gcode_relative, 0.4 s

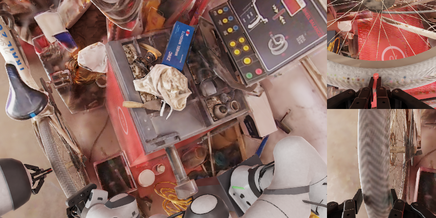R 253 266 -234, 40 28 -87, 17 -96 -23, 52. L 414 322 -164, 10 -87 -49, 99 4 13, 7. Camera 218 148 924, 21 -35 -91, -44 -87 23

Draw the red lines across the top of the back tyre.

T1 G91 G1 X0.0 Y0.0 Z0.0 A0.0 B0.0 C0.0 S10.6
T2 G91 G1 X0.1 Y-0.2 Z0.6 A0.0 B0.0 C0.0 S0.4
